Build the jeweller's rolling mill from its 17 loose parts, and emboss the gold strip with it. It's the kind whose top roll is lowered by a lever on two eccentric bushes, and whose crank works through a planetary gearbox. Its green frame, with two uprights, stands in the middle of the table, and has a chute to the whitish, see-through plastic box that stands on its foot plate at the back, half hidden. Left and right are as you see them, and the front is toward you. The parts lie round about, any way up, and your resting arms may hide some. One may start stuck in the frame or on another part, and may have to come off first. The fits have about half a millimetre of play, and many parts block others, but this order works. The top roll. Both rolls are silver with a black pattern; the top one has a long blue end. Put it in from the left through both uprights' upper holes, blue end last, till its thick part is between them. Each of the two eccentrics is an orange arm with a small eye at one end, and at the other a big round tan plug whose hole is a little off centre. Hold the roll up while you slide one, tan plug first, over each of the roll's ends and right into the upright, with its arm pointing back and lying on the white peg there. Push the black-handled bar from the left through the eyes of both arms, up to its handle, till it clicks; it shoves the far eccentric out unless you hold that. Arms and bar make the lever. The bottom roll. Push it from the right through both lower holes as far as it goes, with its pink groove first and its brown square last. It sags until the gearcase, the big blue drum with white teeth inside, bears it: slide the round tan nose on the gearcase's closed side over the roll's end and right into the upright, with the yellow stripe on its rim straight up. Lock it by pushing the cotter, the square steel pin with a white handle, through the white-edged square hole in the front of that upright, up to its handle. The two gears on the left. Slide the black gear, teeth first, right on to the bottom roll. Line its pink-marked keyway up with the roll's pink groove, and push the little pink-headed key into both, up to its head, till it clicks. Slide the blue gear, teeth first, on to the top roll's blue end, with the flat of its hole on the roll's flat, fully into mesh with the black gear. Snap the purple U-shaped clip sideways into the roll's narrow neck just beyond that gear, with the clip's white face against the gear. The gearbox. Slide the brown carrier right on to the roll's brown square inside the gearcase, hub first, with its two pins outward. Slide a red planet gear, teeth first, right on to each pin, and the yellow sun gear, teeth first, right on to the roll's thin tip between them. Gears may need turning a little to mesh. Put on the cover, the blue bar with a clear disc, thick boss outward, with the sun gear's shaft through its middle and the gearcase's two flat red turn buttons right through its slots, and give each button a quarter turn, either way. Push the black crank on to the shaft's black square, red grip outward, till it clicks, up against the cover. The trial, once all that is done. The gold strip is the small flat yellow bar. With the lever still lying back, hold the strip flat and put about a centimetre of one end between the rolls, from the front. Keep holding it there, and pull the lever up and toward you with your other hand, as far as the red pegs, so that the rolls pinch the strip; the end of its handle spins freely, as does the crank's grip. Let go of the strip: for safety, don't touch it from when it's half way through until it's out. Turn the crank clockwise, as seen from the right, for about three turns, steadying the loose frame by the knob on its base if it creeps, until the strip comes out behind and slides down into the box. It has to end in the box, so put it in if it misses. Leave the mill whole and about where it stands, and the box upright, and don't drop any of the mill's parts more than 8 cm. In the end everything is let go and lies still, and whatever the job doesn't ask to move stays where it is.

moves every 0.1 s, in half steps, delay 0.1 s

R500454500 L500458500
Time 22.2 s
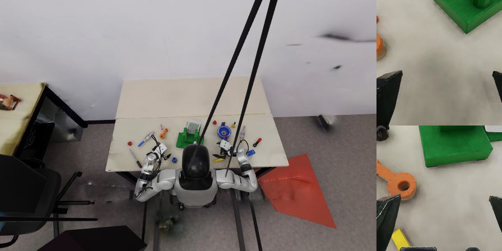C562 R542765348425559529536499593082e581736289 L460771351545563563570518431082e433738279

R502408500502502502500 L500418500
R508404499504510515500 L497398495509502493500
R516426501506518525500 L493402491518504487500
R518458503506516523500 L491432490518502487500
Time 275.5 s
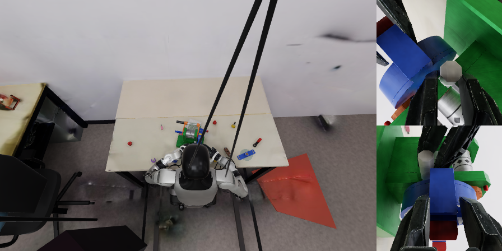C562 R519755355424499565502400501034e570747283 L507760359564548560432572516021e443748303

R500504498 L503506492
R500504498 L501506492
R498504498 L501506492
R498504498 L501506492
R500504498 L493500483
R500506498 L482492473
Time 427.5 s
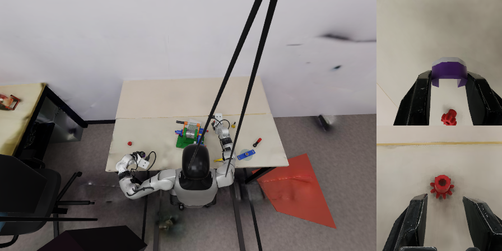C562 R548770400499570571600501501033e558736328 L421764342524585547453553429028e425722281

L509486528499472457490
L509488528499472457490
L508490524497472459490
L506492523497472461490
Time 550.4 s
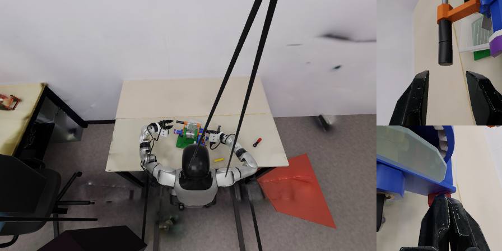C562 R531757380432544558515431570000e581728310 L472739385582533547492588453033e439731322

R501508508
R503508509
R503510507500504500500
R505512505
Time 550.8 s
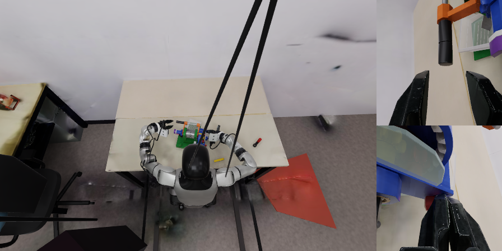C562 R530757381431543559516430569000e580728311 L472739385582533547492588453033e439731322

R506514503
R507504497
R509494493
R520488487
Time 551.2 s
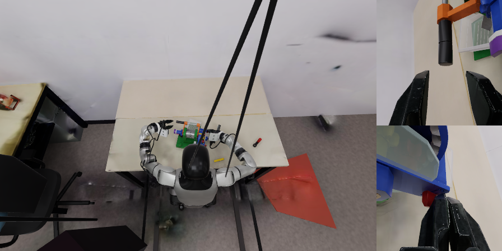C562 R531757382432543560517429569000e580728311 L472739385582533547492588453033e439731322

R523482486
R520478489
R509480493
R502490490
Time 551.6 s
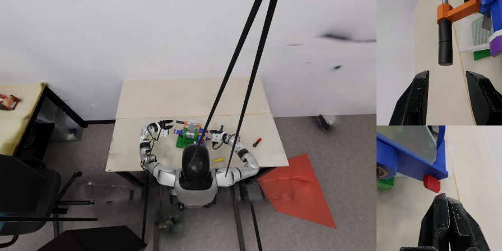C562 R536756380433545560516430570000e582726308 L472739385582533547492588453033e439731322

R498494486
R497496483
R496496485
R496498485
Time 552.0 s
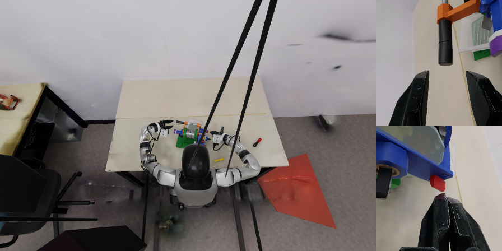C562 R536756377433544559516431570000e583725307 L472739385582533547492588453033e439731322

R498498487
R497496491
R498494498
R500496500
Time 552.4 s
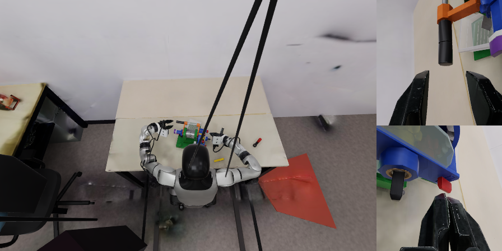C562 R536756375432544559516431570000e584725305 L472739385582533547492588453033e439731322

R502496500
hold
hold
R500496502
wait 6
R498476467499494506500
R495456432500490514500
R483464412500492512500
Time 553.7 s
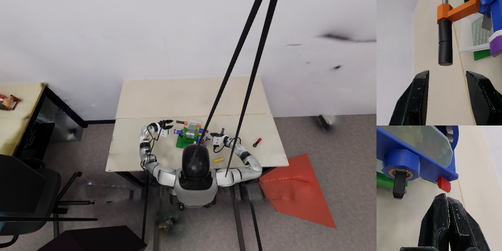C562 R537754370431544558516431571000e585721302 L472739385582533547492588453033e439731322

R467476417505494507500
R467492430504498501500
R479498454
R486508463502502498500
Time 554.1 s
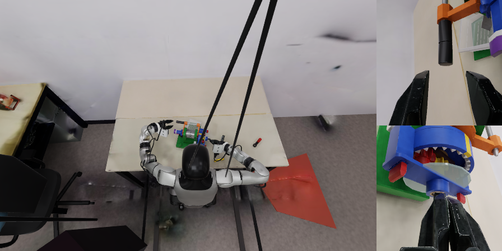C562 R533751358429541558516430570000e588714295 L472739385582533547492588453033e439731322

R490516466500502498500
R492522464497502495500
R493518470
R495518473
